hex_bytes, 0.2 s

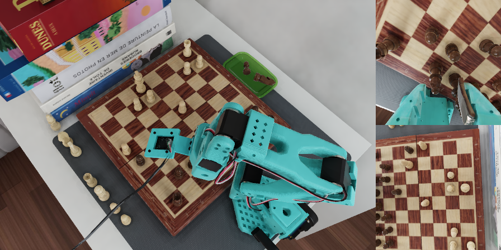R 21 469 179, -18 98 7, 21 -3 98, 18. Camera 559, 0 89 45, 100 -1 0

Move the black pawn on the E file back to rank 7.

8348C38347D775797DD59
